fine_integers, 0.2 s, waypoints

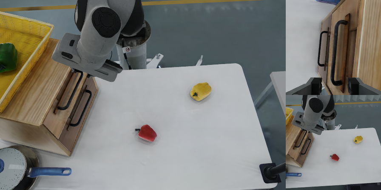R 521 -161 351, -16 -42 -90, -23 -87 44, 35. Camera 981 12 997, -48 2 -88, 9 100 -2
52074,-16064,35101,26633,-3588,-1394,3471

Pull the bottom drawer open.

54086,-14868,31784,25363,-3829,-1580,3585
